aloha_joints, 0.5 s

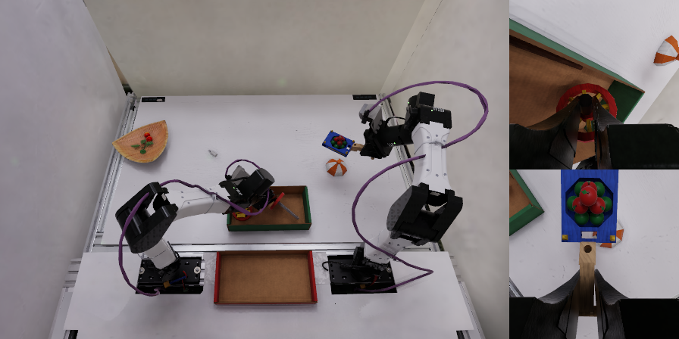R joints -18 92 92 -77 -43 -70, 324 -314 202, 36 59 -72, 84 -54 -1, 14. L joints -56 93 51 -11 -15 -96, 238 -26 44, 54 -33 -77, 52 -59 62, 15. Camera -181 18 937, 51 1 -86, 0 -100 -1
[-0.981, 1.631, 0.897, -0.195, -0.255, -1.680, 0.17, -0.319, 1.605, 1.603, -1.346, -0.742, -1.219, 0.16]

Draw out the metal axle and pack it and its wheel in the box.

[-1.141, 1.637, 0.986, -0.201, -0.674, -1.470, 0.00, -0.318, 1.606, 1.611, -1.348, -0.745, -1.217, 0.00]
